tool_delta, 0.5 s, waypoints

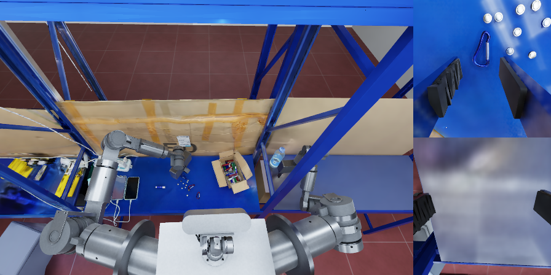R 535 1224 561, -1 100 -2, 100 1 7, 96. L -139 1251 582, 0 100 0, -51 0 -86, 36. Camera 1299, 1 82 57, 100 -1 0

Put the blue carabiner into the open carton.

L500500535500500500501
